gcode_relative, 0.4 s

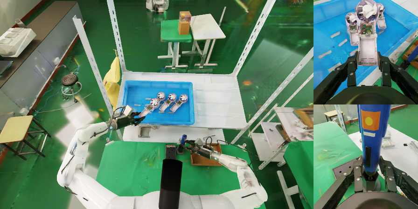R 495 -171 145, 56 74 -37, 80 -60 0, 34. L 588 137 392, 60 -66 -46, -73 -68 2, 40. Camera -78 49 1335, 63 -1 -78, -1 -100 1

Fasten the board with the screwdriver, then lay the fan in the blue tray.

T1 G91 G1 X-0.2 Y0.2 Z-10.0 A0.0 B0.0 C0.0 S0.0
T2 G91 G1 X56.9 Y4.9 Z-0.5 A2.3 B0.1 C7.0 S0.0
